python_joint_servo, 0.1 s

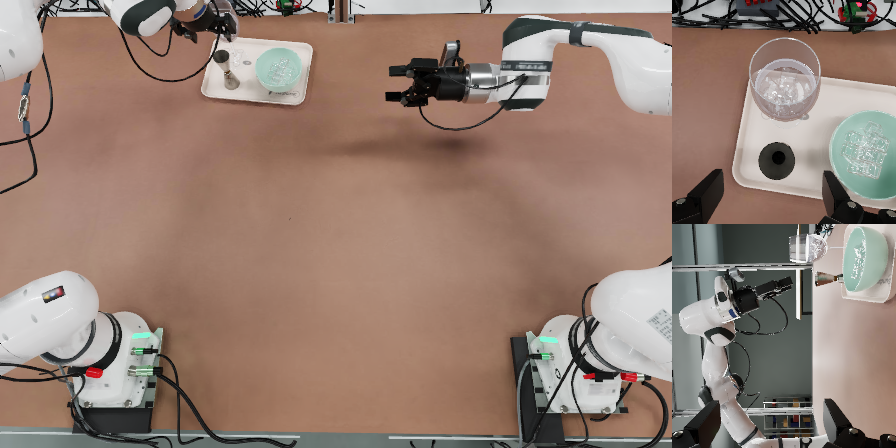R joints -36 60 63 -110 67 136 -52, 564 -102 231, -1 100 0, 0 0 -100, 86. L joints 30 50 -63 -92 63 124 -52, 729 328 199, 32 0 -95, 2 -100 0, 82. Camera -62 -7 1060, 33 2 -95, 1 -100 -2
right.servo_j([-0.626, 1.043, 1.097, -1.926, 1.173, 2.370, -0.911])
right.gripper.move(0.086)
left.servo_j([0.523, 0.873, -1.100, -1.598, 1.100, 2.162, -0.899])
left.gripper.move(0.082)

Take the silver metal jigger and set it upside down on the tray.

left.servo_j([0.531, 0.864, -1.107, -1.607, 1.068, 2.145, -0.884])
